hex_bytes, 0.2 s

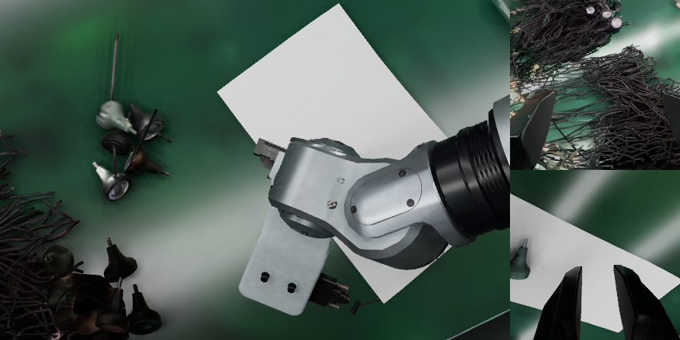R 56 658 76, 4 100 8, -92 0 40, 22. L -337 526 -34, 4 57 82, 100 -2 -4, 82. Camera 717, 2 99 14, 100 -2 0

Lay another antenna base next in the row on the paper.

8339177E97C17E3637C00800800800800800800000
